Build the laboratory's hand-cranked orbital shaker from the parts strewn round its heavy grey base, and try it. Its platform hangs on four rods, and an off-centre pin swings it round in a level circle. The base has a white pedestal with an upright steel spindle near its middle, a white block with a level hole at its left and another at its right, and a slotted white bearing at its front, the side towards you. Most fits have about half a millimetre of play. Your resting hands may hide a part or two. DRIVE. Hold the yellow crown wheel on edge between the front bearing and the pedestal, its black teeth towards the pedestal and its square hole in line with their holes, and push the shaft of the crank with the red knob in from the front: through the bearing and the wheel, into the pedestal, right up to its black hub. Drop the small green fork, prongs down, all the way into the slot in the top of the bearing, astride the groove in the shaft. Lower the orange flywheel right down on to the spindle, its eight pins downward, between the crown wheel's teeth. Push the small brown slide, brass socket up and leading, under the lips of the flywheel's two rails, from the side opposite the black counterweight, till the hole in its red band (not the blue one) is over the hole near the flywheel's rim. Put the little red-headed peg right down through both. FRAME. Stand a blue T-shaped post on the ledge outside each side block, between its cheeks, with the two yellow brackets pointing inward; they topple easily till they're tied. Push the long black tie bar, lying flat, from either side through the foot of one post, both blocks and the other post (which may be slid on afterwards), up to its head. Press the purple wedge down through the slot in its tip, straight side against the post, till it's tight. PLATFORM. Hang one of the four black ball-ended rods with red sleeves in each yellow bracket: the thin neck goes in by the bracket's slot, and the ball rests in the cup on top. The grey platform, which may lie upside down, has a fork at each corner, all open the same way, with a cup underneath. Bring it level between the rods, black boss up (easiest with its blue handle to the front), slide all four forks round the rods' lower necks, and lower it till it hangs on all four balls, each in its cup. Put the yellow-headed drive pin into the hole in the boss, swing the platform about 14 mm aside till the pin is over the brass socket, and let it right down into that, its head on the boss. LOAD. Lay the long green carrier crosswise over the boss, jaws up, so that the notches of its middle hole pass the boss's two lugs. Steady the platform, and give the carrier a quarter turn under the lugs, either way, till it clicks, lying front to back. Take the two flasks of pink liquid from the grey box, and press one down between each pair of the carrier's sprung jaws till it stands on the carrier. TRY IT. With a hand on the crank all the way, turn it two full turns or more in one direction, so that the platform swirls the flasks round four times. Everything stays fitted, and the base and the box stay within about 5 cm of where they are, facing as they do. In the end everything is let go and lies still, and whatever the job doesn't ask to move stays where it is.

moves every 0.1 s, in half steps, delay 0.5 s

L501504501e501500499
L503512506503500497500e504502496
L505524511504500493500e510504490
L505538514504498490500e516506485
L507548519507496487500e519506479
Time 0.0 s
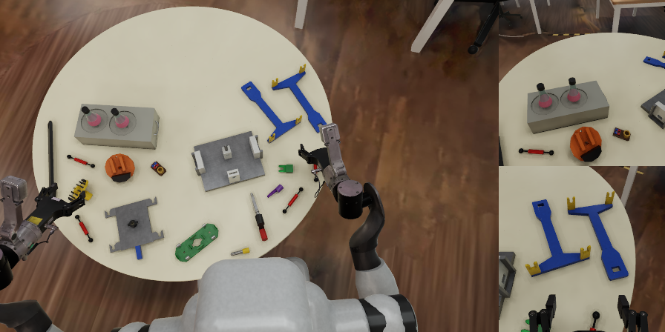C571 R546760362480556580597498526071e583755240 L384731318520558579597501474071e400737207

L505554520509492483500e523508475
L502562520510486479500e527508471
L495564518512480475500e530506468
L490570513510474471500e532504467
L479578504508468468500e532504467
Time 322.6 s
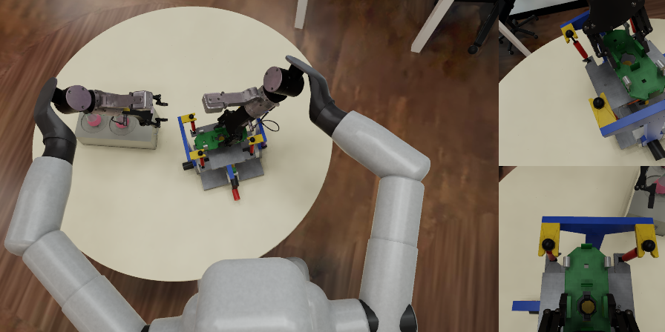C571 R477741358437576482473500596044e574682313 L438742378564573524499532405037e397683283

L494510500501498501500e494502494
L480538494503494506500e482510484
L464574482504488510500e468518467
L454598469507486513500e457524452
L451608458510488516500e453526442
L456600451512490516500e455526438
L467582448512494513500e460520441
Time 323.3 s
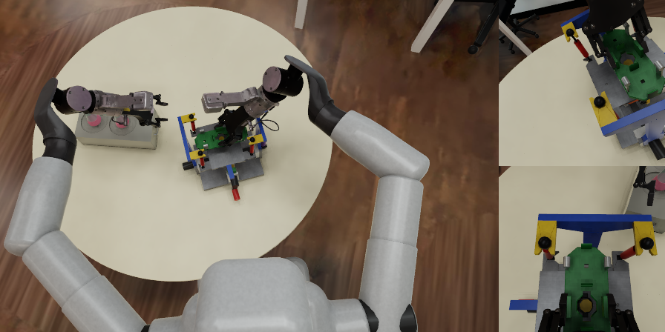C571 R477742359438576483473500596044e574682313 L437743379563573526499534406037e396684282

L480560456510496510500e471514450
L489536469507498507500e482508467
L497514486e490504484
L500504494
hold
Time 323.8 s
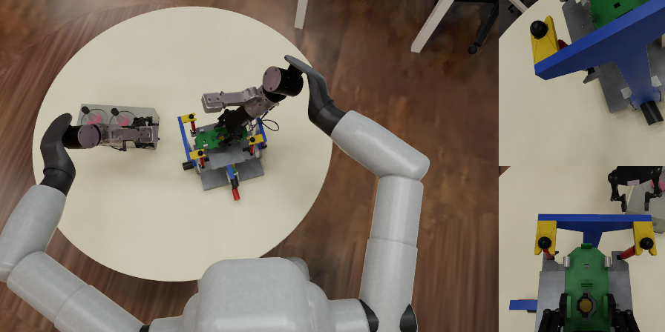C571 R477742359438576483473500596044e574682313 L426765372549577540504544410037e387689271

hold
hold
L497502500e499502496
L497510497507500502500e496504490
L499520493513500504500e492508483
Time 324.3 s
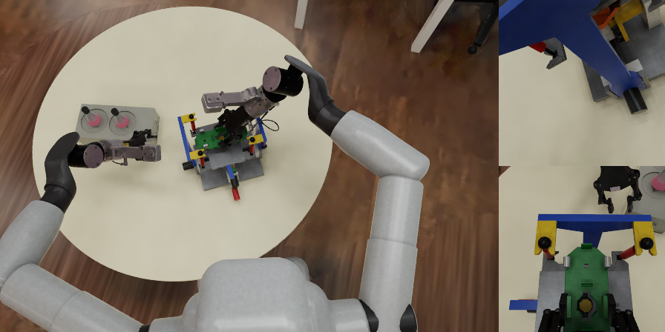C571 R477742359438576483473500596044e574682313 L424772367545578544503548412037e383691265

L505528482515502507500e489512474
L510530476518504507500e486516469
L517522475525506506500e485516462
L526514469532508505500e484514454
L539502460537510504500e484512449
L550486452540512501500e484510446
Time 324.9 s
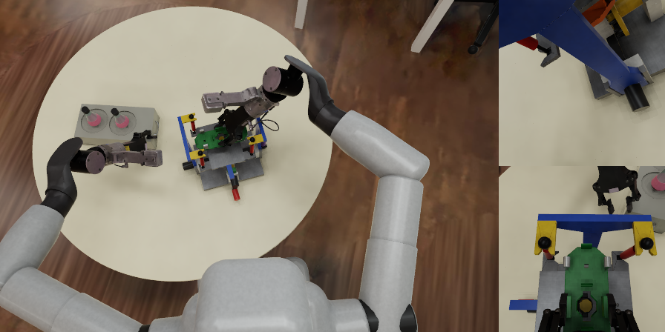C571 R477742359438576483473500596044e574682313 L424774366543576549502554416037e382692262

L563466445542516498500e486506445
L572450436543518495500e488502445
L579434429543518490500e490498446
L581420422543520487500e491494447
L579414418541520485500e492490452
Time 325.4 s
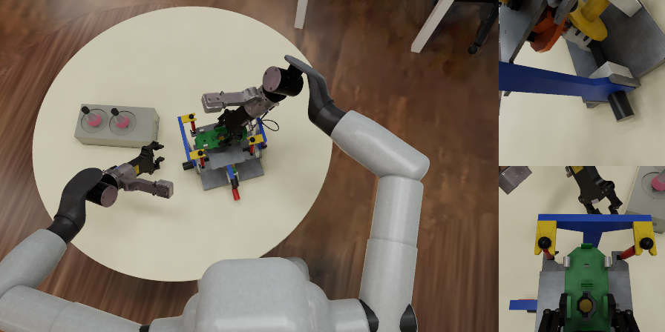C571 R477742359438576483473500596044e574682313 L431775359544558568492579439037e378695250

L571412418538518485500e495490457
L564418422531516486500e497488462
L551428432526514486500e498488469
L536444448519510488500e499492479
L519468468510506493500e499494487
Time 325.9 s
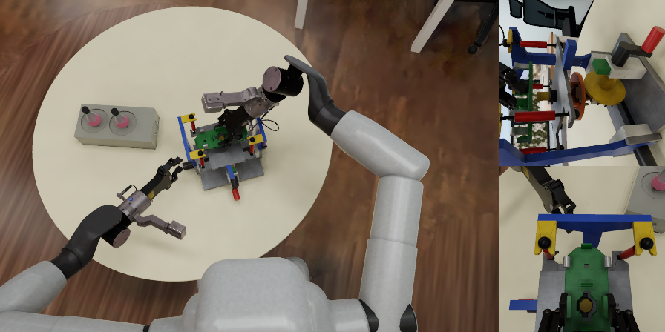C571 R477742359438576483473500596044e574682313 L451756342560523577492597477037e376694238

L507488487e500496494
hold
hold
hold
hold
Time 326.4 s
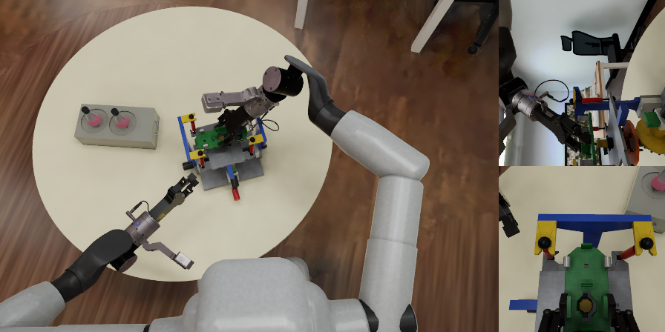C571 R477742359438576483473500596044e574682313 L462740327569500572500600499037e375692231

L508512503e501508513
L529540513e505532543
L558570522e513558574
L580584520e524576588
L585578513e531574578
L562556504e526554553
L530526499e514524523
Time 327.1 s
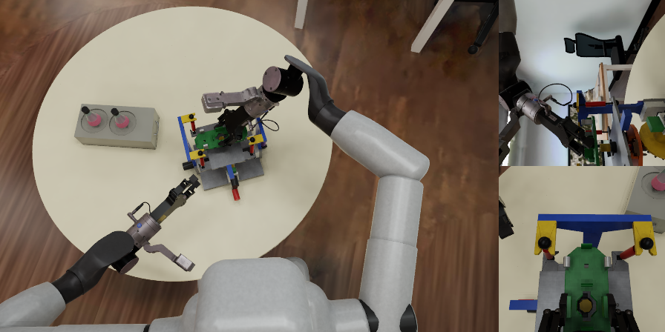C571 R477742359438576483473500596044e574682313 L464742328569500572501600500037e376694233

L507508499
hold
hold
hold
R500506500 L504502504500500500487
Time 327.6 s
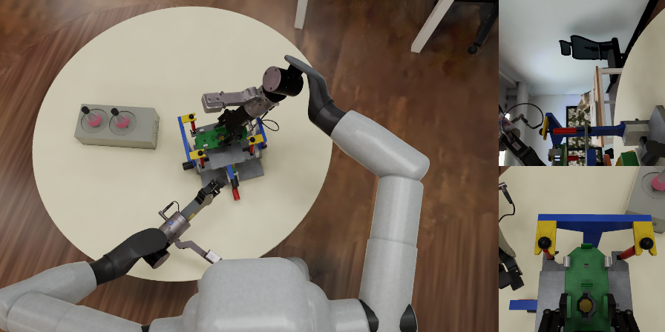C571 R477742359438576483473500596044e574682313 L480757332570500572501600499037e380708249

R501514499 L508502509500500500487
R501520499 L511500512500500500491
R501522496 L510498513
R501518499 L505496511
R501516499 L505498511
R501518499 L505498511
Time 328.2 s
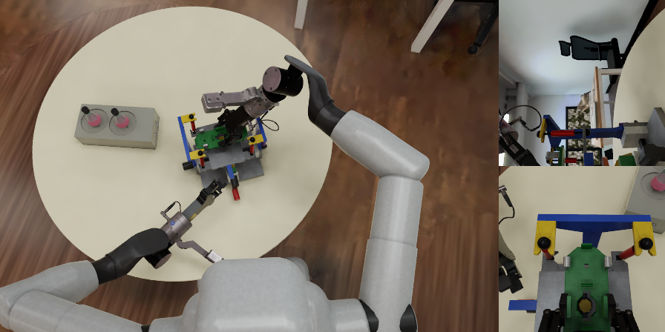C571 R477742359437576483473500596044e574682313 L480758332570500572501600499030e381709250

R501518499 L505496511
R501514499e494494500 L503496509
R501512499e494492500 L504496510
R503508500 L505498511
R501506501 L505496511
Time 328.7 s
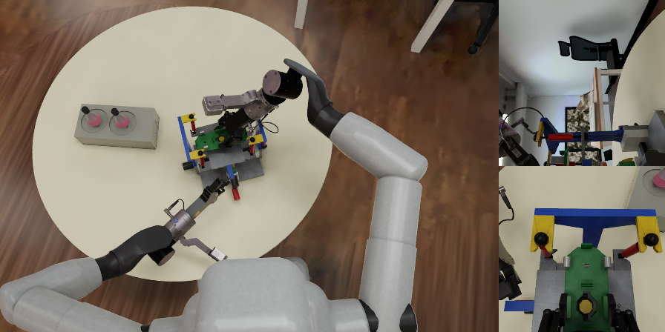C571 R476745359437576483473500596044e574683313 L482758334570500572501600499025e382710252

R500506500 L504496507
R501506499 L505496509
R500508497 L507498510
R500508497 L505496511
R500508497 L504496510
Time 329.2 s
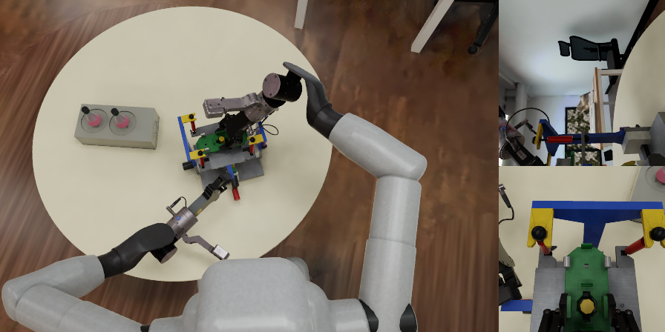C571 R477748359438576483473500596044e573683314 L484758335570500572501600499025e383711254

R501506499 L504496510
R501508499 L504498510
R501508499 L504498510
R501508499 L504496510
R501506499 L503496506
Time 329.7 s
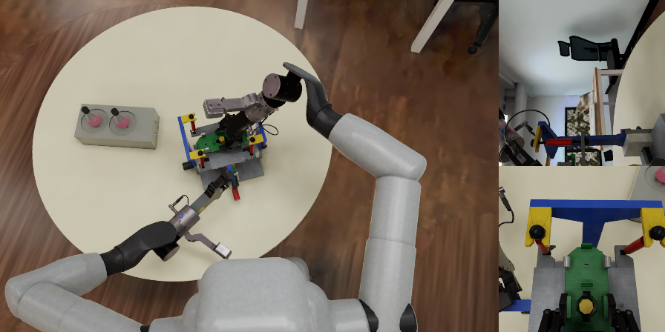C571 R477749359437576483473500596044e573683314 L485758337570500572501600499025e384712255

R501506499 L500496506
R501506499 L499498504
R501506499 L500498503
R501506499 L500496503
R501504499 L500496503
